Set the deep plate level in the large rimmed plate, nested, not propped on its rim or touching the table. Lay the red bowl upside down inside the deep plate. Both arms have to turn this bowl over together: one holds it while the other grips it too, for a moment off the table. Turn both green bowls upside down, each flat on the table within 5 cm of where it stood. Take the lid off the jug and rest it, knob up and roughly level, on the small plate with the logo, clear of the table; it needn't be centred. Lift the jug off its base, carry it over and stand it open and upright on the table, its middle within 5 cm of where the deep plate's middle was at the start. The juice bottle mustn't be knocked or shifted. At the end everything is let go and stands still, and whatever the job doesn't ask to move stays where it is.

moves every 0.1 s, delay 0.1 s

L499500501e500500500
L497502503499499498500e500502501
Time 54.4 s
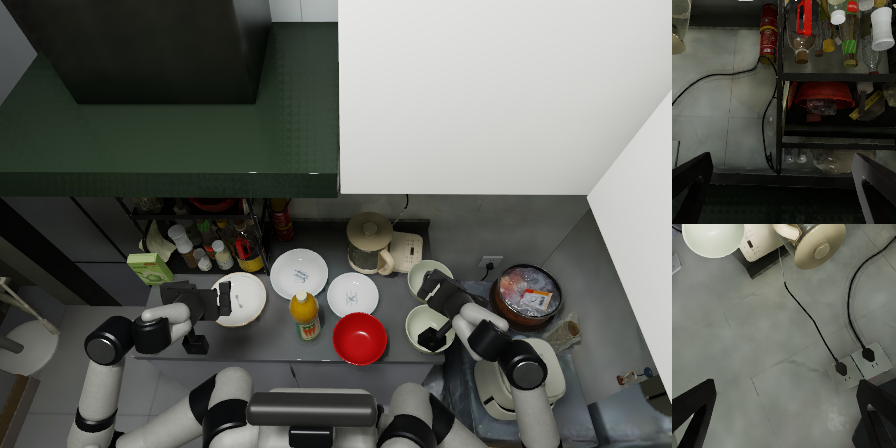C555 R551702350497564577416457532089e583726253 L424701350504563578400503503089e384723269

R501498500 L495502507499499496500e500502502
L492502511498498493500e499503504
L489502514498497491500e499503505
L486502517498496489500e499504507
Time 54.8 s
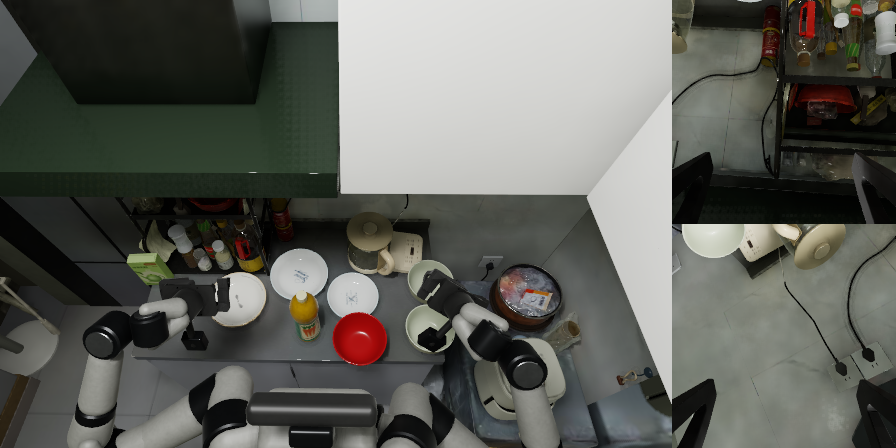C555 R551702350497564577416457532089e583726253 L422702354507564576400508502089e383724271

L484503520497496487500e499505508
L483504523497496486500e499505510
L483507526497495486500e499505511
L483511528496495485500e499505511
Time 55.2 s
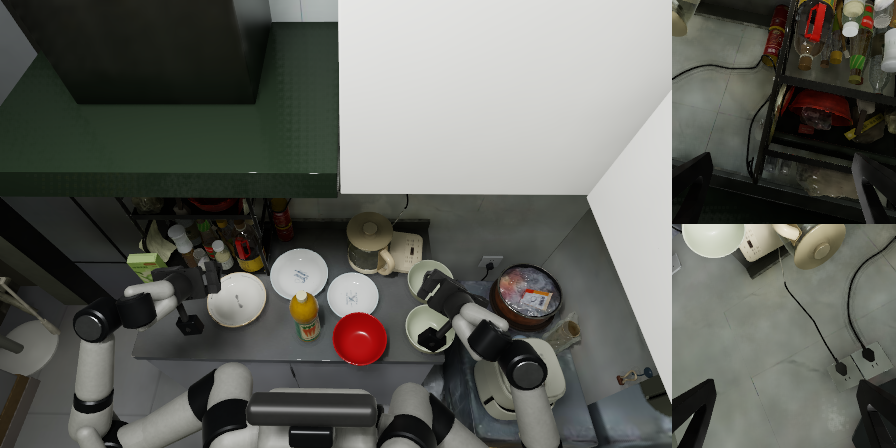C555 R551702350497564577416457532089e583726253 L417704363515566574403526497089e383725275

L482514530495495485500e499505513
L482518531494494485500e500506514
L485522532494494485500e501506514
L488527533493495485500e501506515
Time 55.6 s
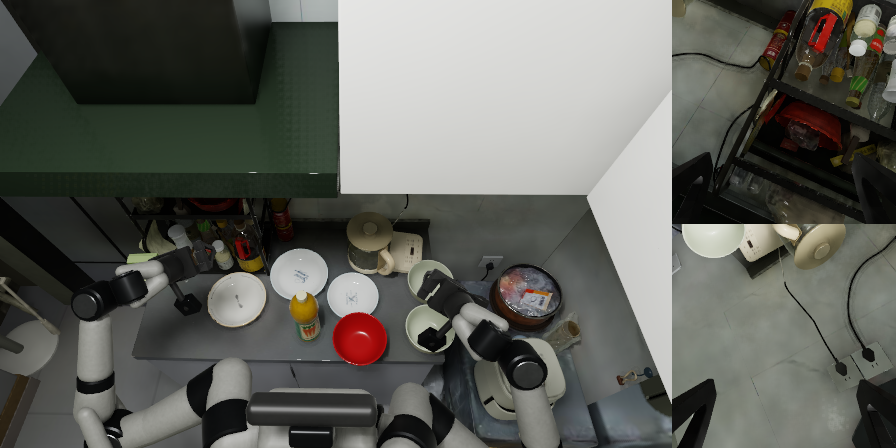C555 R551702350497564577416457532089e583726253 L411711376524569569411544487089e383727280

L490533533492495486500e501506516
L493536532492495487500e502506516
L498540531492495488500e503505516
L502544529491496489500e503504516
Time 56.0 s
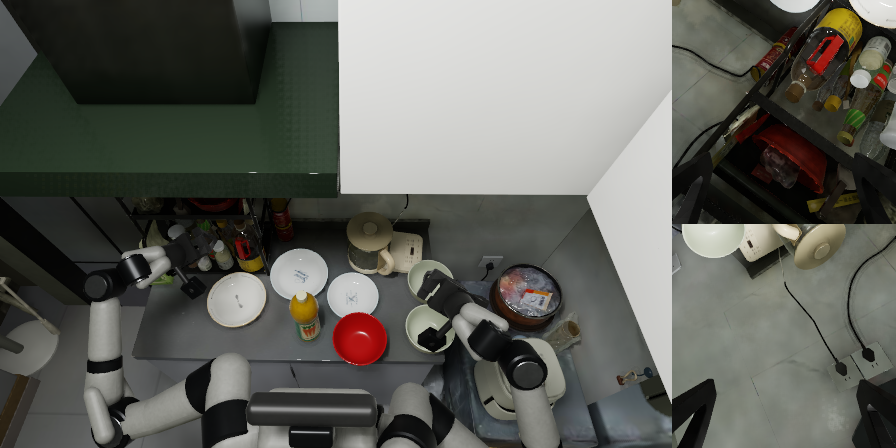C555 R551702350497564577416457532089e583726253 L408727389532572561421556476089e383728287

L506547526490497491500e503504517
L509549523490497493500e504503517
L514549519490498494500e505503516
L517551515490499495500e505502516
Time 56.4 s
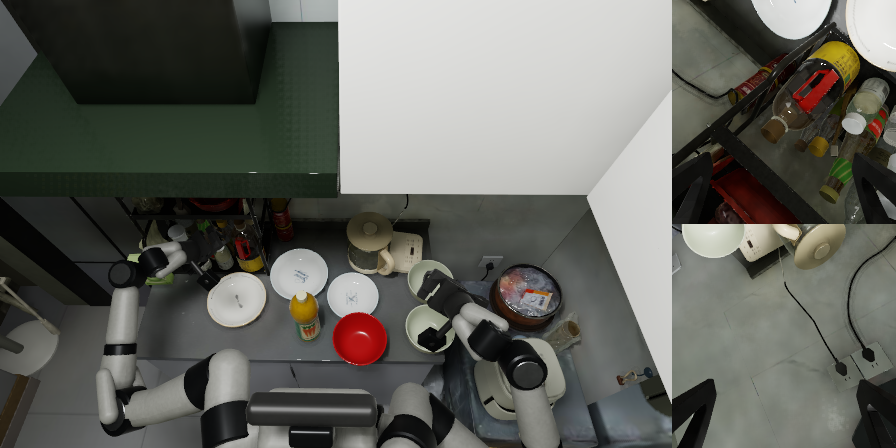C555 R551702350497564577416457532089e583726253 L412747398538578550427559465089e384729293

L518550511491499497500e505502515
L520549507491500499500e505501514
L521547504491501500500e506501514
L521545500492502500500e506501513
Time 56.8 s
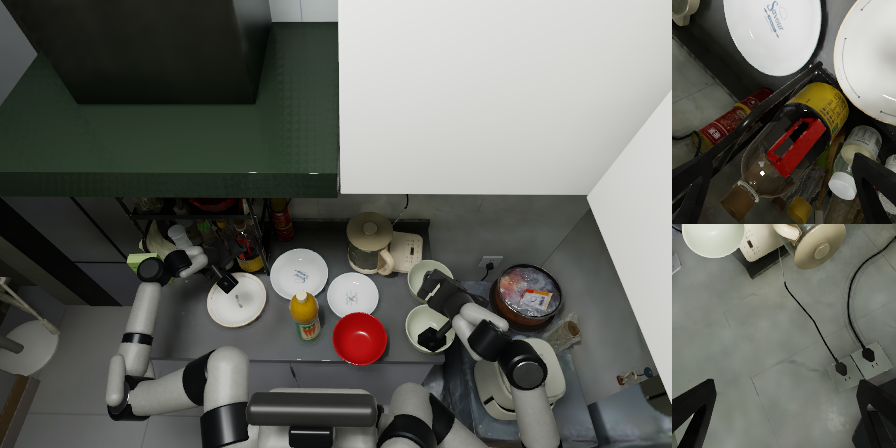C555 R551702350497564577416457532089e583726253 L421771400540584537427553457089e387729299

L519541498494502501500e505500511
L518539495494502502500e505500509
L517535493494502502500e505500509
L515529493495502502500e505500508
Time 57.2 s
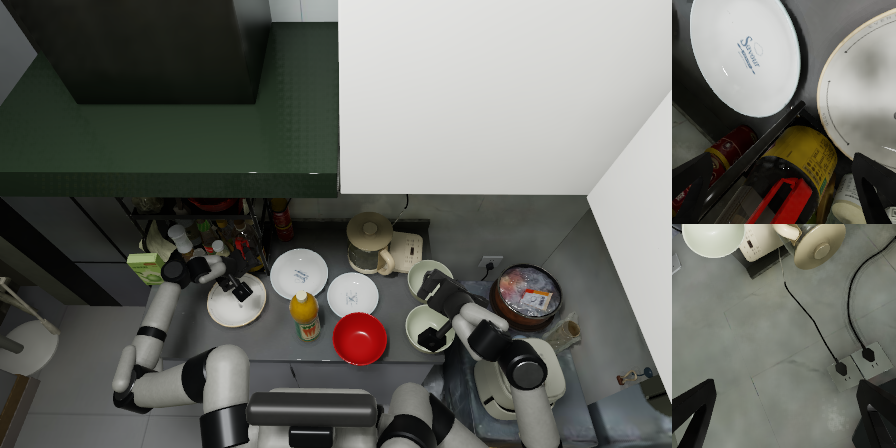C555 R551702350497564577416457532089e583726253 L427785398538588529424548455089e388728303

L512525494496502502500e504500507
L510520495497502501500e504500506
L508515496e503501504
L506510498499501501500e502501502
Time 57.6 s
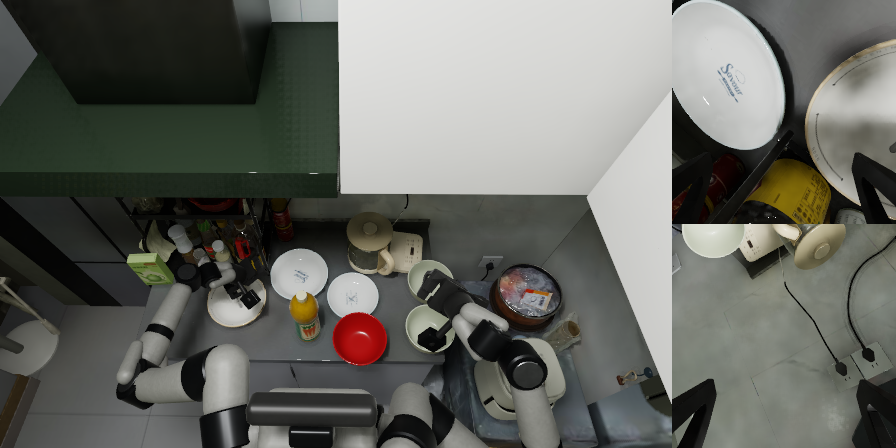C555 R551702350497564577416457532089e583726253 L430792396537590524422544455089e389728305

L504506499e502502501
L503503499
L503503499
L504504498
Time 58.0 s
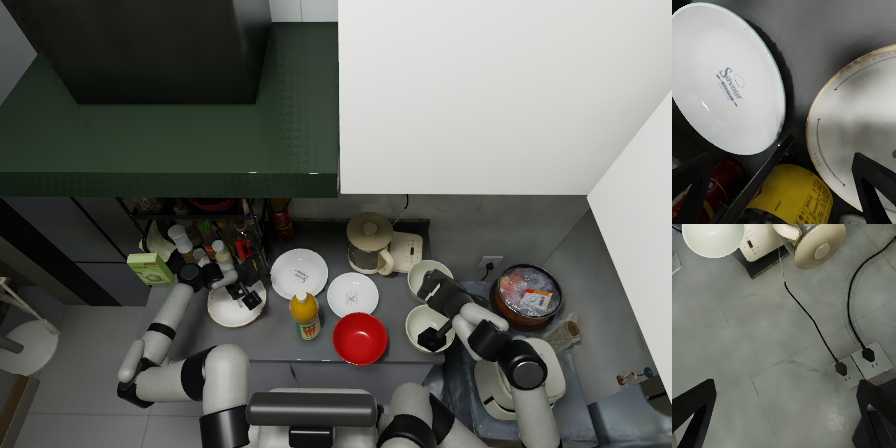C555 R551702350497564577416457532089e583726253 L431793396537590524422544456089e389728305

L503504498
L502502499
L501502499
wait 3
L503507501500500500460
L505513504500499500460
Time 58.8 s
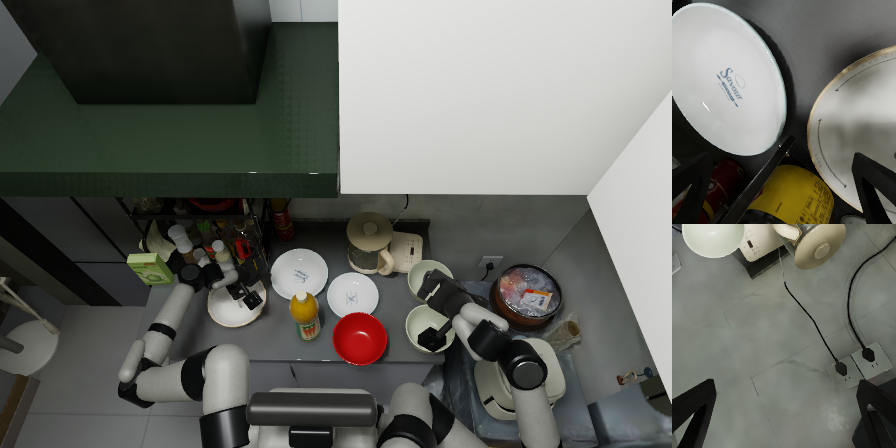C555 R551702350497564577416457532089e583726253 L432795396536590524421543456064e391730306

L510521506500499499460
L511525508500500499471
L514527508500500498487
L516525509
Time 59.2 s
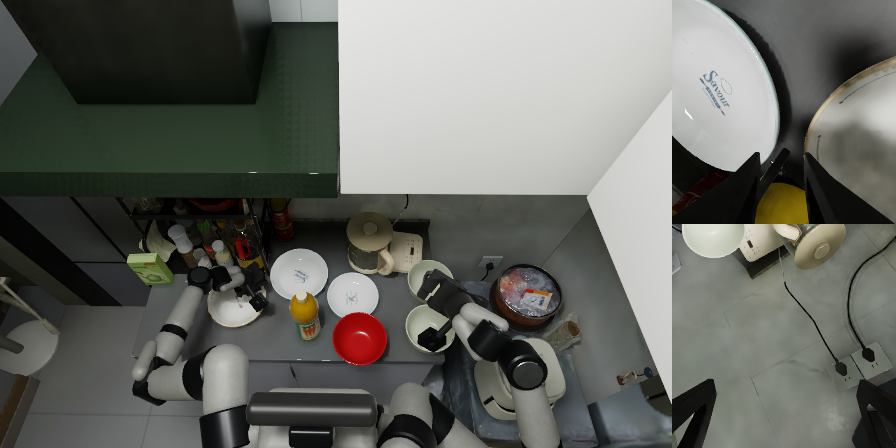C555 R551702350497564577416457532089e583726253 L434805398535591524422542454024e396735308

L512512507
L511510506
L509513507
L508515506
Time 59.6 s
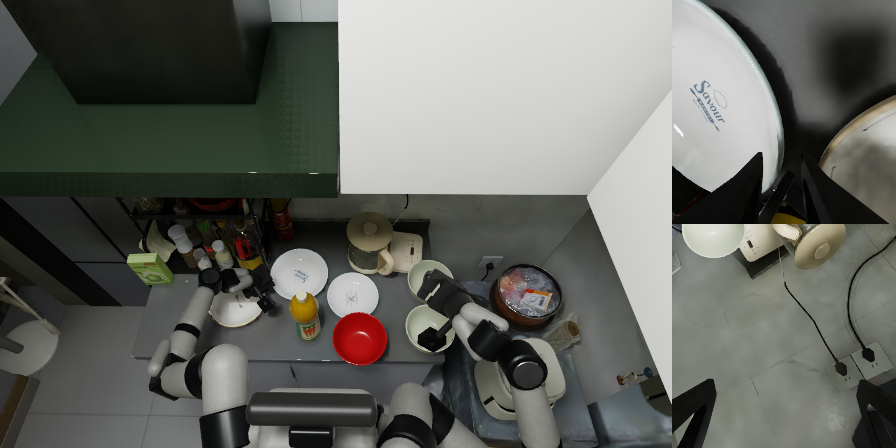C555 R551702350497564577416457532089e583726253 L437812401535590525422543454024e401739312

L509511504
L507507504
L506505504
L505506502
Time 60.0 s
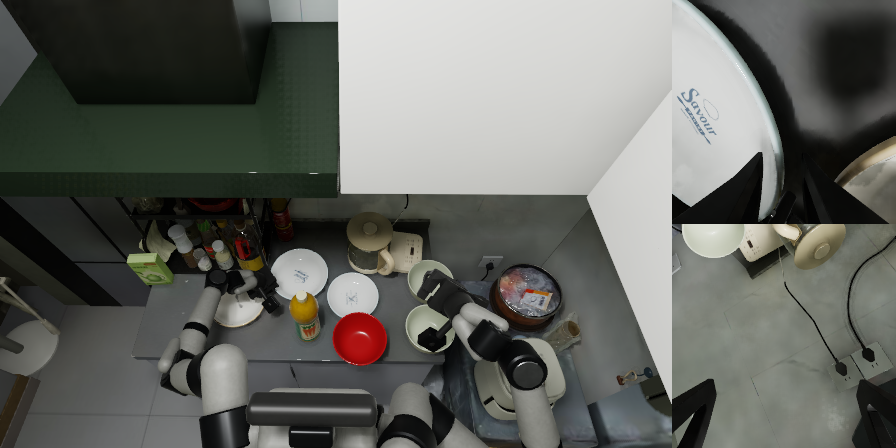C555 R551702350497564577416457532089e583726253 L440816403536590524423543454024e405741314

L504504501
L504502501
L503502501
L503504501
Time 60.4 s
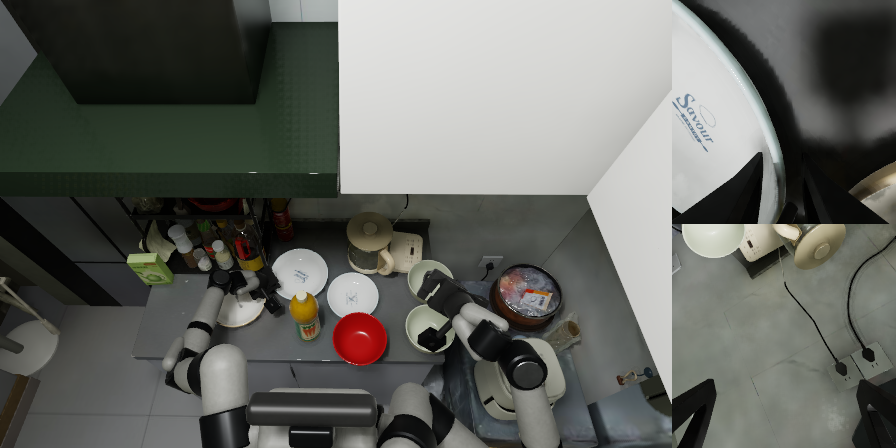C555 R551702350497564577416457532089e583726253 L441818403536590524423543454024e407742315

L503505501
L503502501
L503499501503501493488
L502498500507501487488
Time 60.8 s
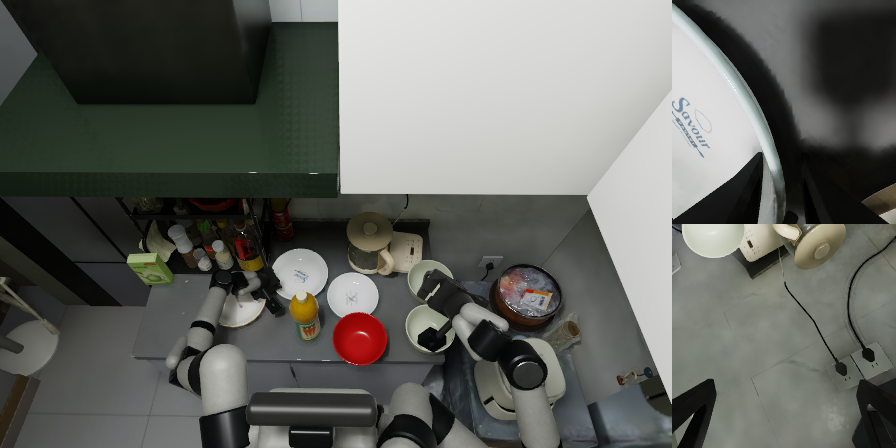C555 R551702350497564577416457532089e583726253 L443820404540588526424547456019e408742316

L499499500509500485488
L498501498508500485495
L499501498504500491492
L500501498501500497494
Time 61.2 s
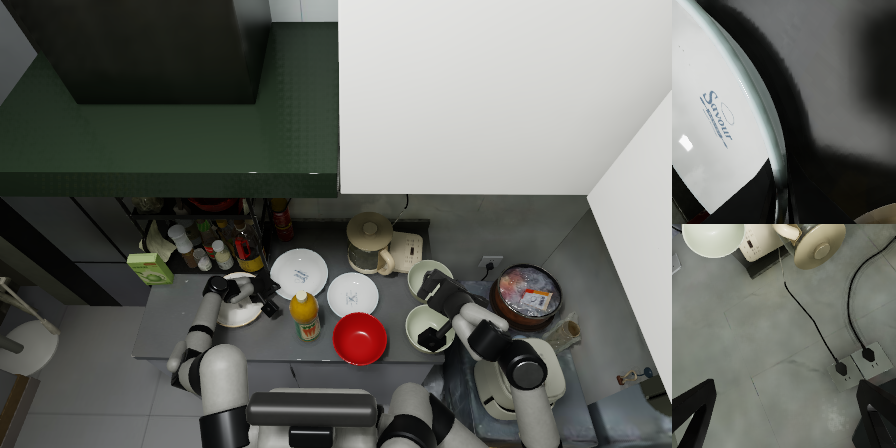C555 R551702350497564577416457532089e583726253 L442819404555576535434565462006e409744315

L501499499500500499495
L501500499500500500495
hold
L499502497
L499501498
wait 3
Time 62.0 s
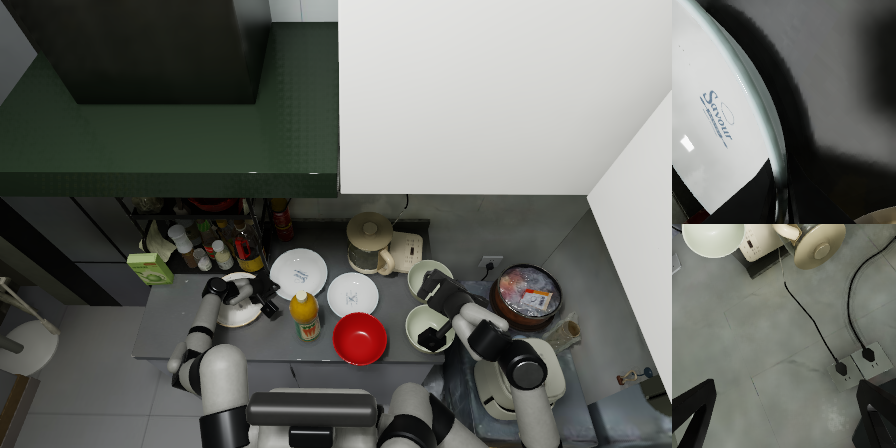C555 R551702350497564577416457532089e583726253 L442819404555576535434565461006e409744315

hold
L501497499497499499495
L503492498494499498495
L507487497491499496495
L507481498490498494495
L507478499490498493495
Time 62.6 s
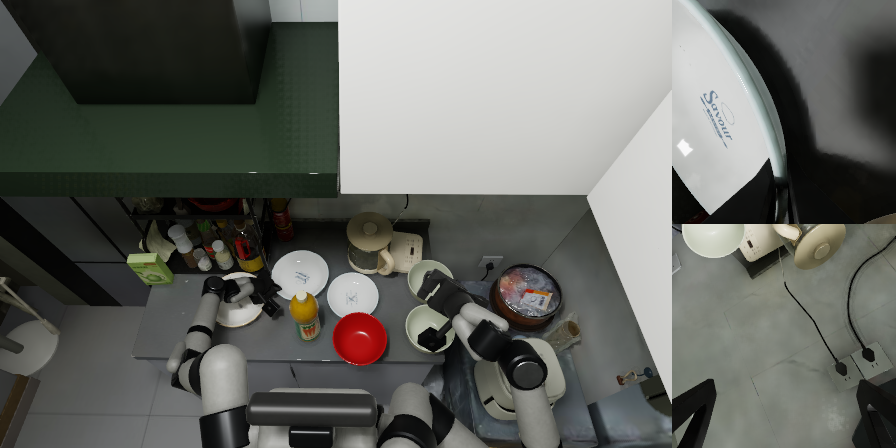C555 R551702350497564577416457532089e583726253 L445817401557578525438561451006e408743316

L505477501489497493495
L505476503489496492495
L505476503490496492495
L503476501490496491495
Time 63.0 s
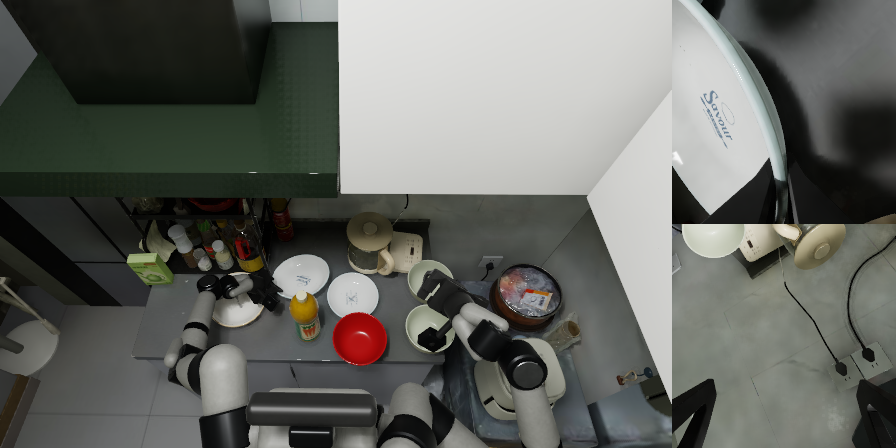C555 R551702350497564577416457532089e583726253 L446813396564576510447553434006e407740317

L501475501490495491495
L496475498491494490495
L491475494492494490495
L486475490493493490495
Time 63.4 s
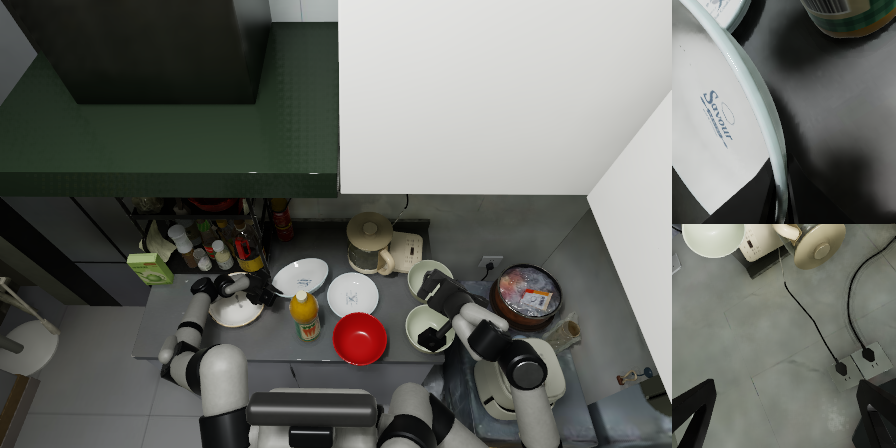C555 R551702350497564577416457532089e583726253 L445807391573569503459547422006e402736315

L485476486495492489495
L481477483497492490495
L477479481498492491495
L482481487500493493495
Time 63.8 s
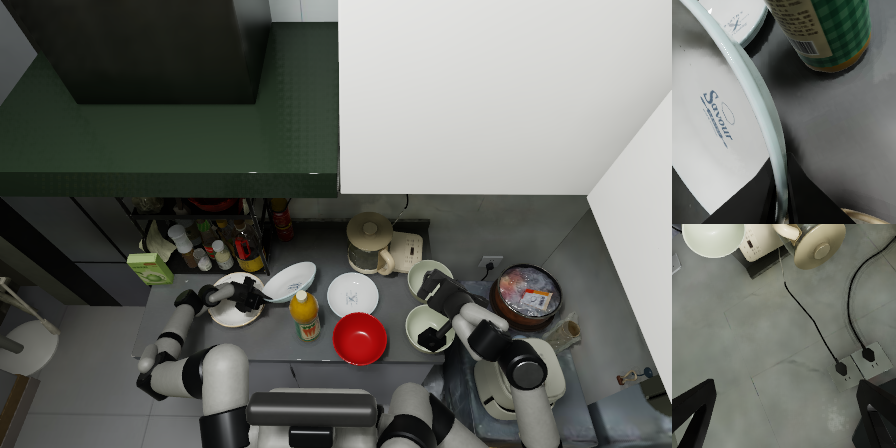C555 R551702350497564577416457532089e583726253 L438802382579561504471544415006e394732308

L481482489504494497495
L477482487506494500495
L478484488506495501495
L475488491508496506495
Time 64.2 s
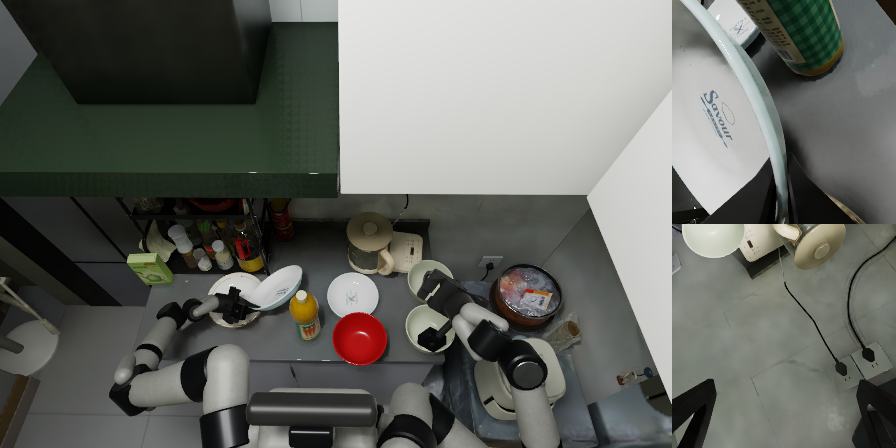C555 R551702350497564577416457532089e583726253 L428799374578561513477548415006e385722299

L476488492511497510495
L476487496513498511495
L471489500513497512495
L472491505513497511495
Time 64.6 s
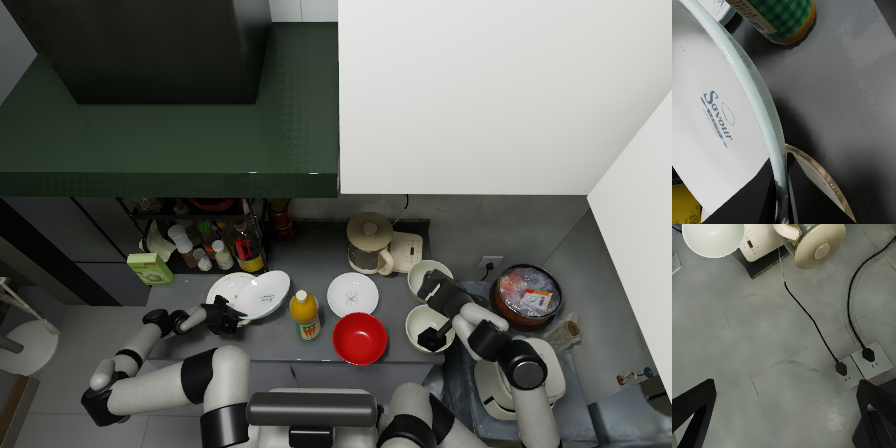C555 R551702350497564577416457532089e583726253 L419799369568569523472554421006e380713294

L475492507513498511495
L476494510513498511495
L477494512513498511495
L476495514512498512495
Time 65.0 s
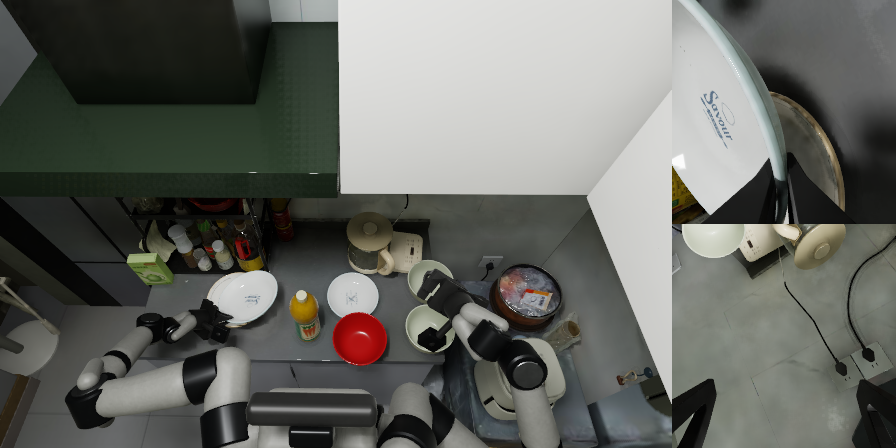C555 R551702350497564577416457532089e583726253 L409801370555576535464559428006e379706292

L476495515513499512495
L478497514513499511495
L481499513511499509495
L488497512509499506495
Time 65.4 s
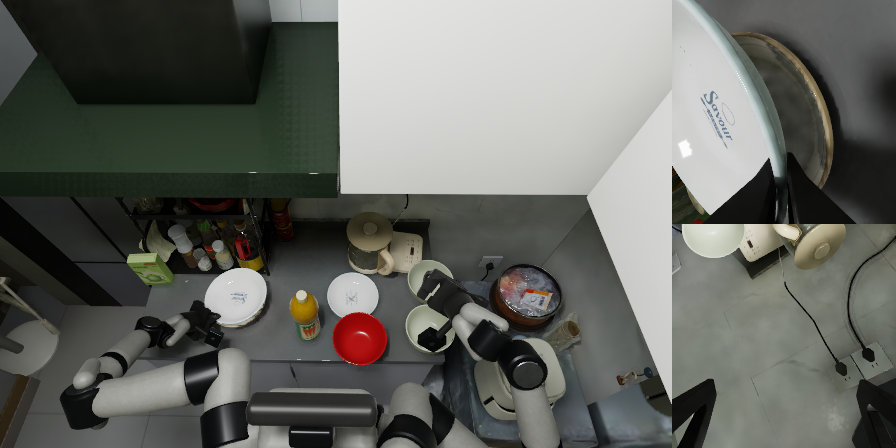C555 R551702350497564577416457532089e583726253 L399804372541579546455561435006e378704292

L495498511507500502495
L500500510505500500495
L500501511504500500495
L500499511504500500495
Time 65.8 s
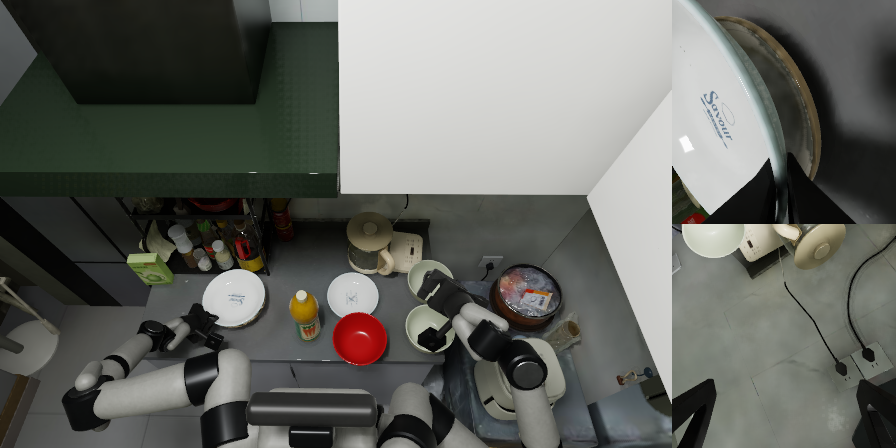C555 R551702350497564577416457532089e583726253 L398807372539579547453561436006e378707291

L497497512504500500495
L498496512504500500495
L499496511504500500495
L500496511504500499495
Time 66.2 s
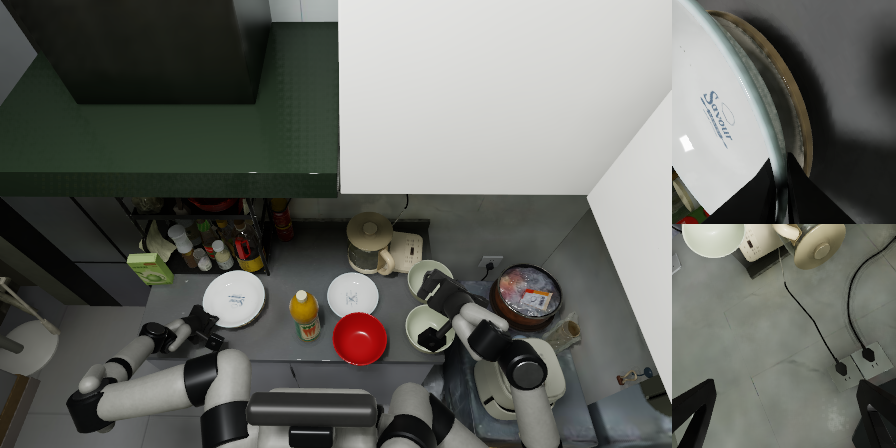C555 R551702350497564577416457532089e583726253 L397810372538579548453561437006e379710291

L499496511504500499495
L499493511504500500495
L501491511504500499495
L500490511504500499495
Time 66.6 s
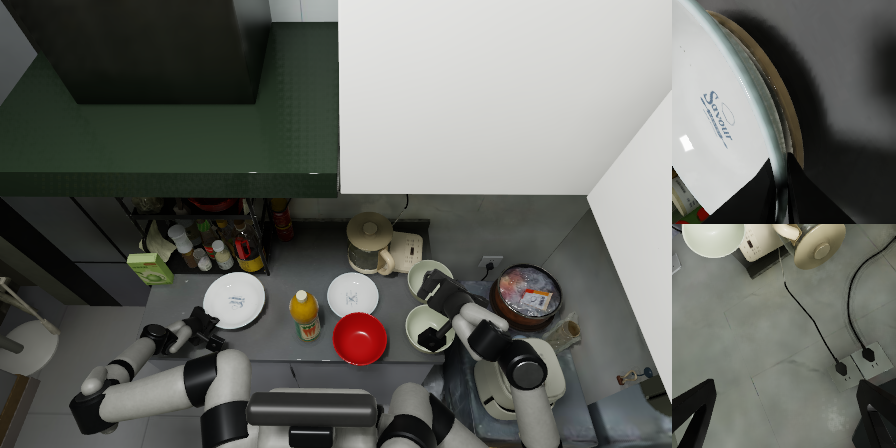C555 R551702350497564577416457532089e583726253 L397812372538579548453561437006e379712291

L500490512504500499495
L500489512504500500495
L500489512504500500495
L499491509503500500495
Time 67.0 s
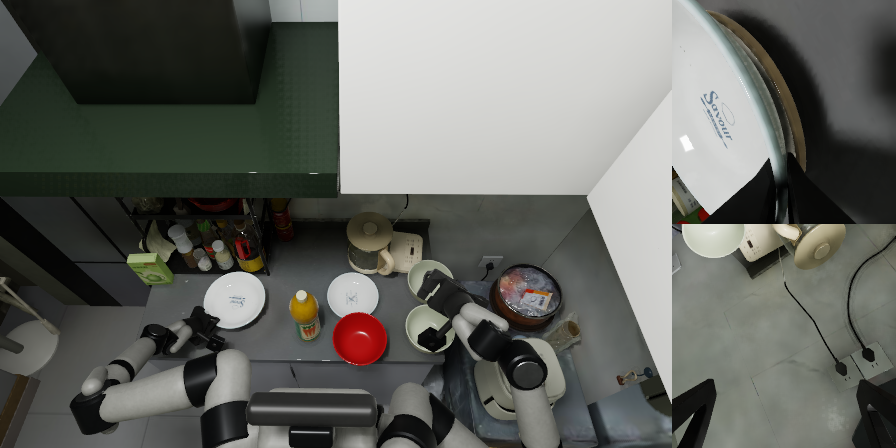C555 R551702350497564577416457532089e583726253 L397811373538578549453562437006e379712291

L499493507
L500497503
hold
hold
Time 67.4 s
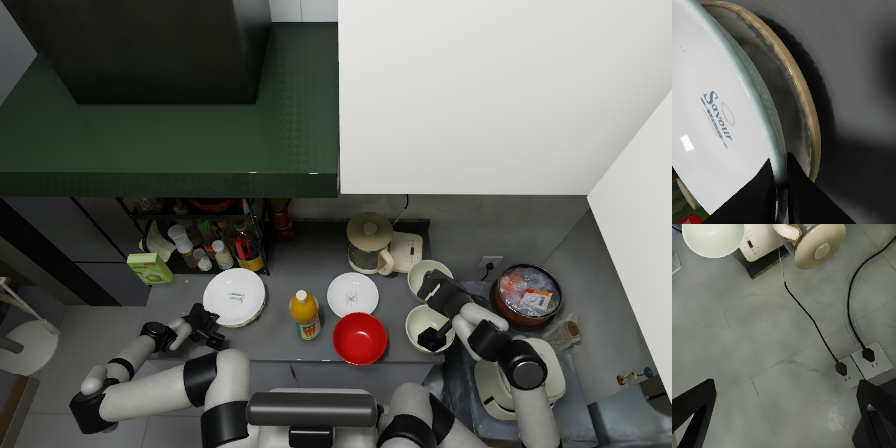C555 R551702350497564577416457532089e583726253 L397809375538578550453563438006e379712291

hold
L498500502
L496501504
L497501504
L499504501
L503507498
L503505498
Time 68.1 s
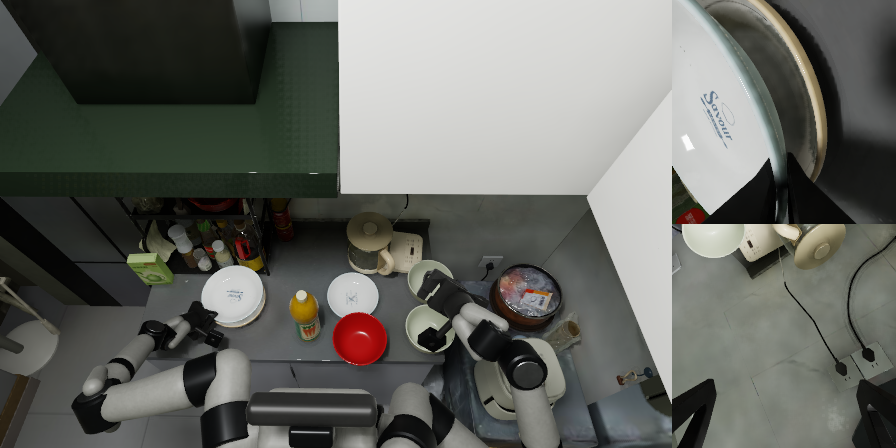C555 R551702350497564577416457532089e583726253 L396810377538577552453564439006e379713291

L502506498
L501508497
L502507496
L503508496
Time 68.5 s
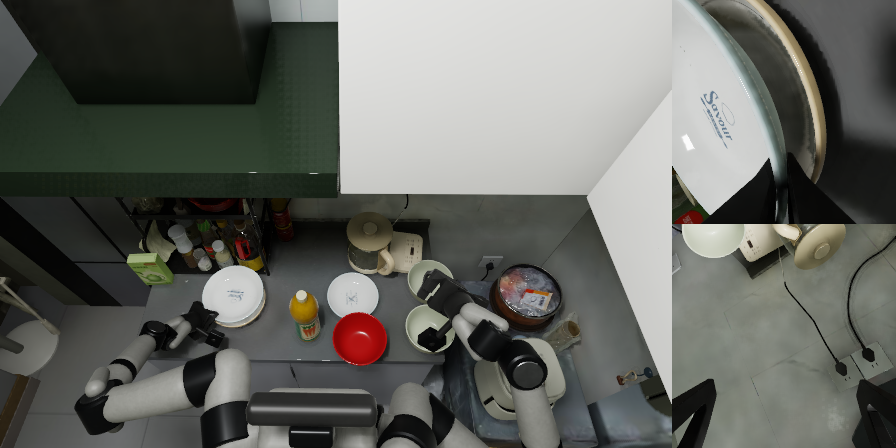C555 R551702350497564577416457532089e583726253 L396811377538577552453564439006e380715291

L502508497
L502507497
L502507497
L502508497
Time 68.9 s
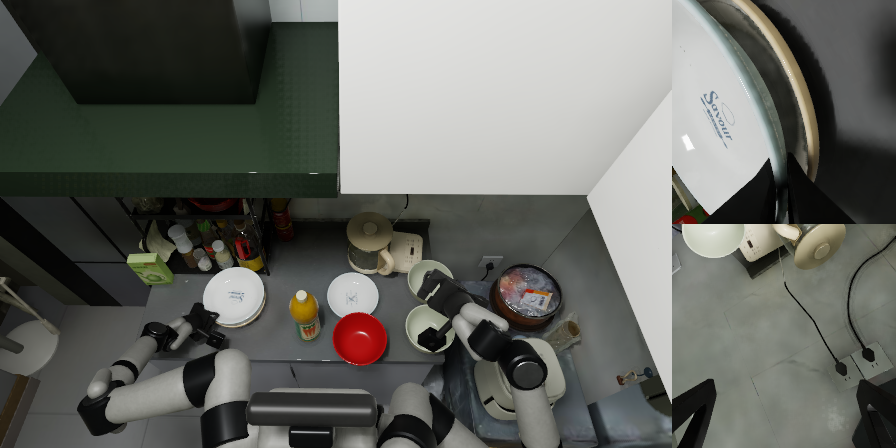C555 R551702350497564577416457532089e583726253 L396813377538577552453564439006e380717291

L502507497
L502507496
L502508497
L502507497
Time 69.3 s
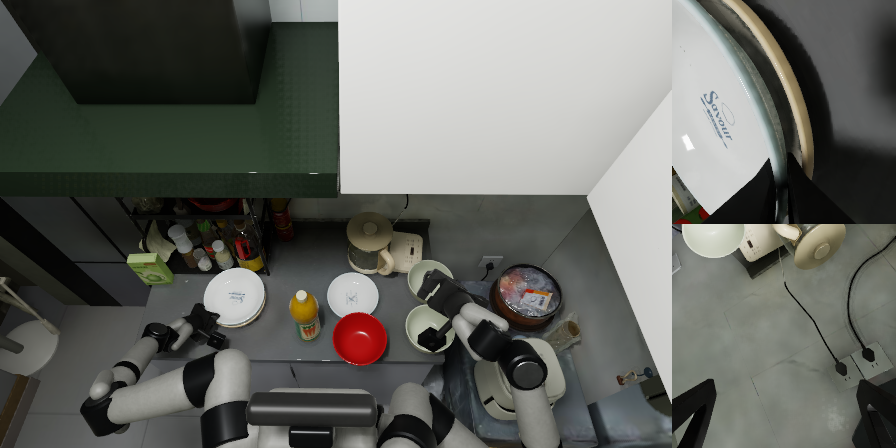C555 R551702350497564577416457532089e583726253 L396814377537577552453564439006e381719291

L503507496
L503510495
L503510495
L500500500500500500495
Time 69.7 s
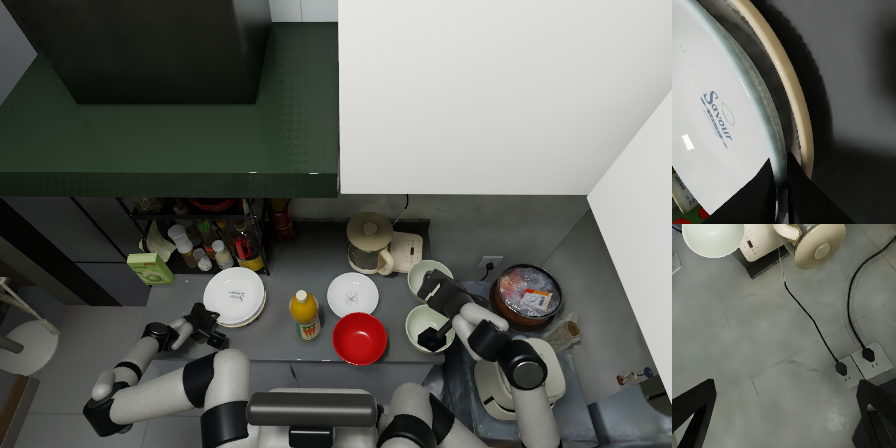C555 R551702350497564577416457532089e583726253 L395815378537576553453565440006e381720291

L500500500
L500502498
L501503497
L501503497
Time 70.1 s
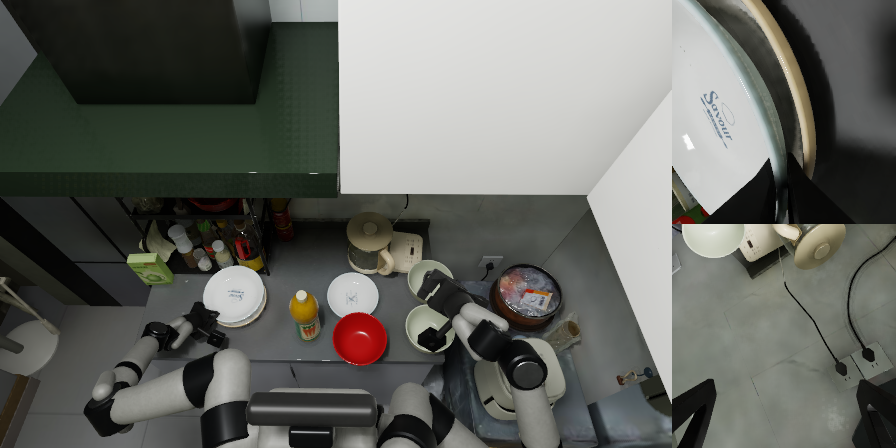C555 R551702350497564577416457532089e583726253 L395814378537576554453565440006e381720291

L501503497
L503503493
L506503490
L506504488
L507503490
L506502494499500499514
L506501497499500499512
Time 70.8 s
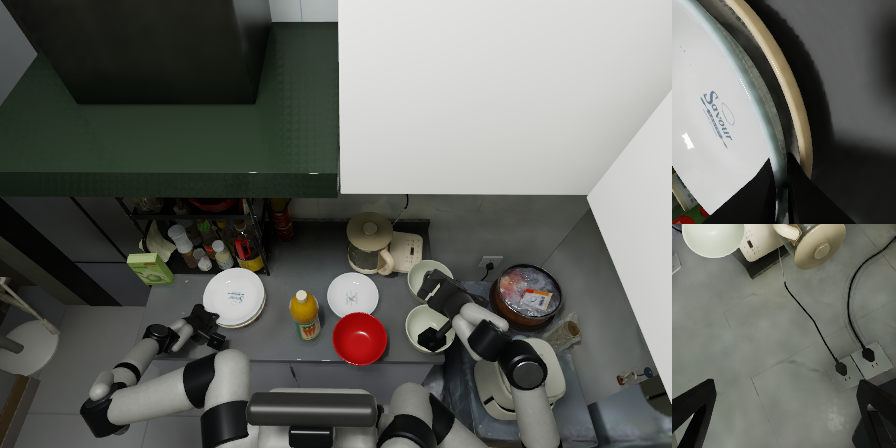C555 R551702350497564577416457532089e583726253 L395814377536576554452565441008e380718290

L506500498499500499508
L504502497
L502498494
L500494491
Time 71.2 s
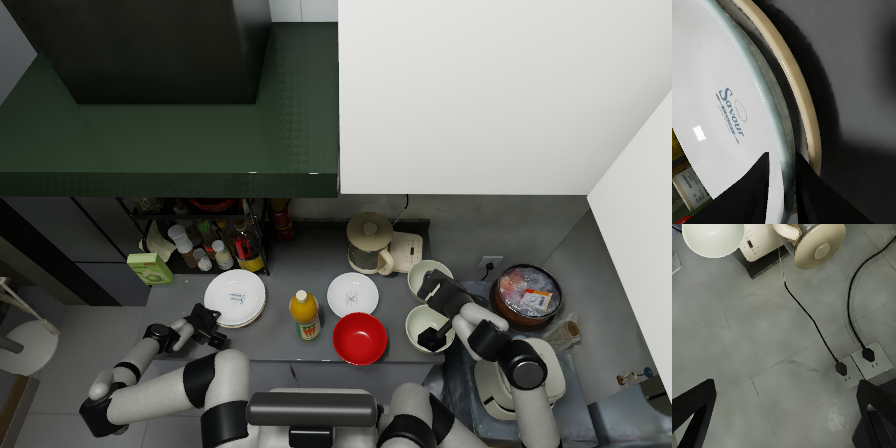C555 R551702350497564577416457532089e583726253 L396813377537576554453565441016e380717290

L497492489
L496492488
L496493488
L497494487
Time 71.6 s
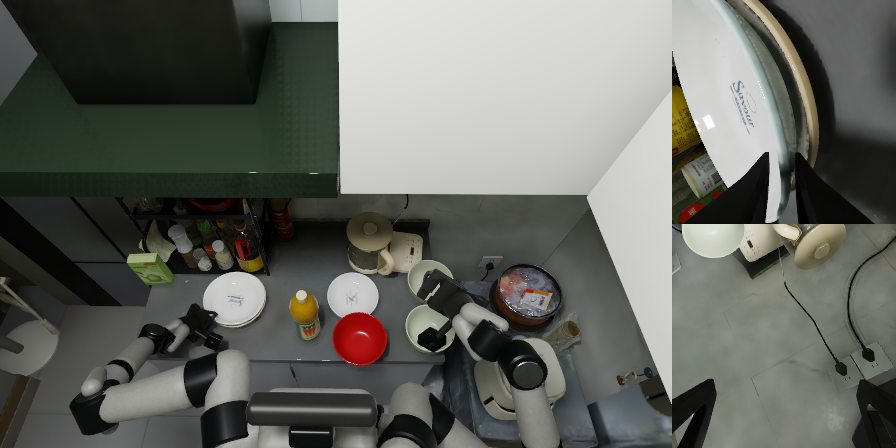C555 R551702350497564577416457532089e583726253 L394808374537576554452565441016e379710291

L497494487
L497493487
L497487489
L498481490
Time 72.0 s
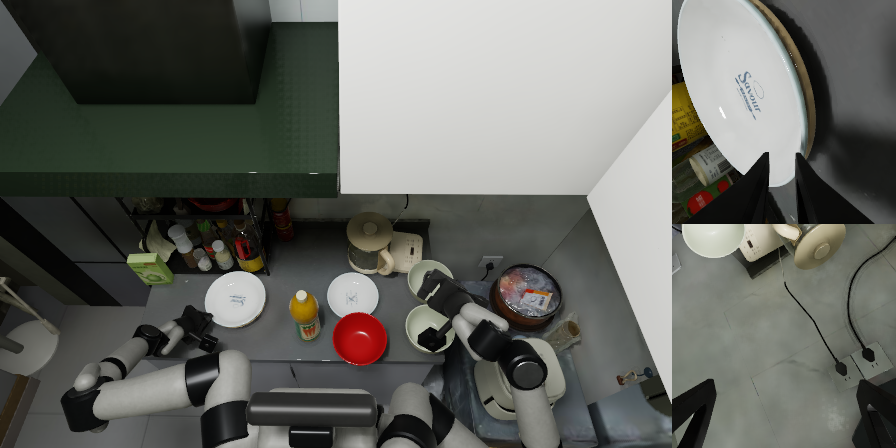C555 R551702350497564577416457532089e583726253 L393802371538575554453566441016e378700291

L501469496498498499540
L504460501497496498540
L510455509496495496540
L513456514495493496534
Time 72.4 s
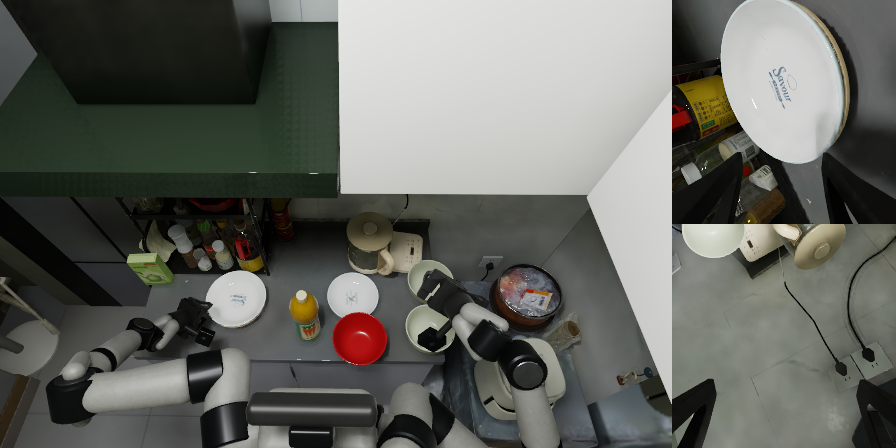C555 R551702350497564577416457532089e583726253 L396784375538574555461567437070e379687291

L518458515494492494522
L520460515494492494508
L520460517494492494500
L521461517494492494500
